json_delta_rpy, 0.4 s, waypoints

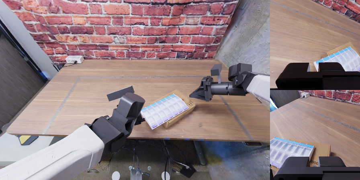R 467 -262 121, 49 72 -50, 74 -64 -20, 0. L 356 17 119, 80 -17 -58, 7 -93 37, 0. Camera 109 21 544, 69 2 -73, 2 -100 -2

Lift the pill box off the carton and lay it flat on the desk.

{"right": {"position": {"x": -4.4, "y": 1.4, "z": -7.1}, "rotation": {"roll": 0.6, "pitch": 2.0, "yaw": 0.1}}, "left": {"position": {"x": -0.8, "y": 0.3, "z": -4.3}, "rotation": {"roll": 0.3, "pitch": 0.4, "yaw": 0.4}}}
